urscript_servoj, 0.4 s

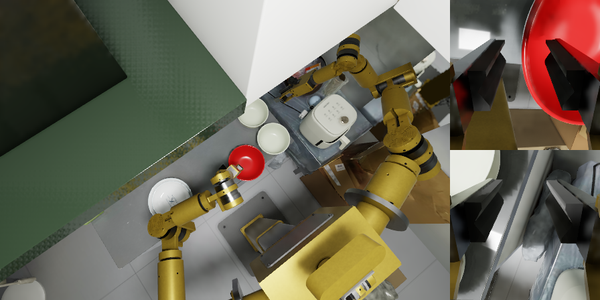R joints -63 32 96 -116 72 110 22, 481 -386 124, 33 25 -91, 33 -93 -14, 37. L joints 19 101 -21 -82 -62 100 -110, 315 -8 81, 4 -21 -98, 17 -96 21, 33. Camera 213 122 1244, 18 -14 -97, -59 -81 0
servoj([-1.1001, 0.5592, 1.6685, -2.0276, 1.2540, 1.9159, 0.3889]) # right
rq_move(152) # right
servoj([0.3350, 1.7695, -0.3589, -1.4272, -1.0870, 1.7382, -1.9125]) # left
rq_move(162) # left

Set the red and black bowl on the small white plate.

servoj([-1.5179, 0.5033, 1.9387, -2.0808, 1.3570, 1.4866, 0.0592]) # right
rq_move(154) # right
servoj([0.3183, 1.7525, -0.3069, -1.4188, -1.1194, 1.6907, -1.9200]) # left
rq_move(255) # left
